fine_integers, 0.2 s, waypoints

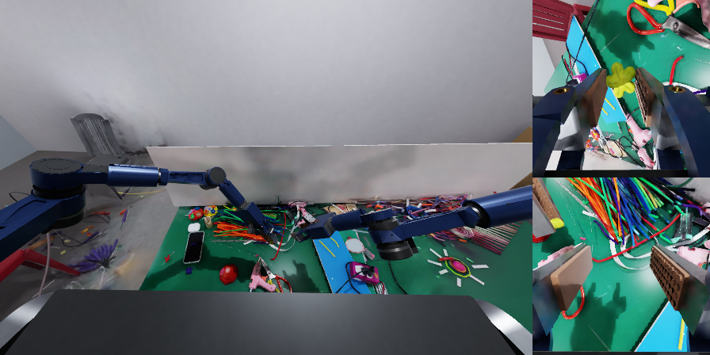R 371 -129 212, 35 43 -83, 72 -69 -6, 52. L 346 -24 189, -31 -60 -74, 35 65 -67, 26. Base. Camera 16 -1 822, 74 0 -67, 1 -100 1
37148,-12868,21203,-25535,-10661,-7384,5178,34560,-2411,18876,-6707,-27015,10427,2582,0,0,0

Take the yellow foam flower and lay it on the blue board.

33320,-7132,22038,-23523,-13319,-7837,5226,34560,-2407,18875,-6707,-27014,10426,2068,-2,5,2
